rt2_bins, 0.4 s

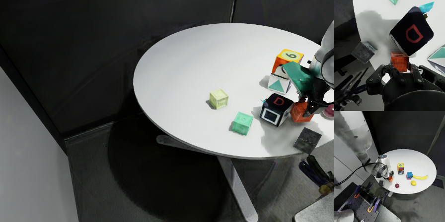R 455 -79 53, 2 -1 -100, 91 -41 2, 49. Camera 149 559 649, 65 -25 -72, -43 -90 -7

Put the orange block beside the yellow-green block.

0 131 129 165 127 129 130 232
